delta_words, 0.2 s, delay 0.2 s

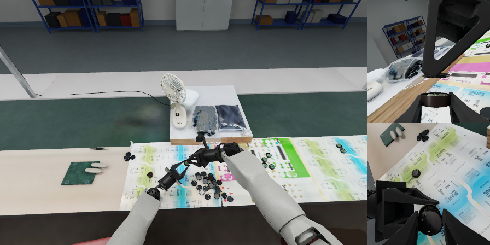R 32 753 478, -83 53 17, 46 46 76, 28. L 10 787 472, 71 -11 69, 68 37 -64, 29. Base. Camera 900, 0 72 69, 100 0 0

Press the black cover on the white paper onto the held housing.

R left 3 down 1 away 1 tipaway 0 close 7 L right 0 tipaway 0 close 8 B500500500
